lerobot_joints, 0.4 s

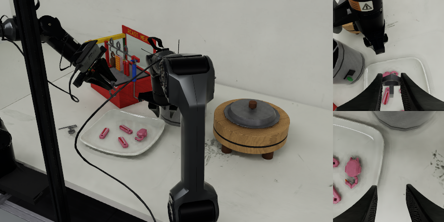R joints 41 102 -75 -13 45 27, 337 -42 123, 37 15 -92, 37 -93 0, 34. L joints -28 67 -55 -34 47 85, 236 79 239, 33 -62 -71, -92 -5 -39, 21. Camera -546 -541 711, 76 42 -50, 49 -87 0
{"right_j1.pos": 40.7, "right_j2.pos": 101.9, "right_j3.pos": -74.7, "right_j4.pos": -12.7, "right_j5.pos": 45.1, "right_j6.pos": 27.5, "right_grip.pos": 34, "left_j1.pos": -28.1, "left_j2.pos": 67.0, "left_j3.pos": -54.7, "left_j4.pos": -33.9, "left_j5.pos": 47.2, "left_j6.pos": 84.7, "left_grip.pos": 21}

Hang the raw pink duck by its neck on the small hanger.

{"right_j1.pos": 48.7, "right_j2.pos": 110.4, "right_j3.pos": -80.5, "right_j4.pos": -18.1, "right_j5.pos": 43.3, "right_j6.pos": 39.3, "right_grip.pos": 43, "left_j1.pos": -20.8, "left_j2.pos": 61.0, "left_j3.pos": -54.3, "left_j4.pos": -40.3, "left_j5.pos": 53.8, "left_j6.pos": 78.0, "left_grip.pos": 0}
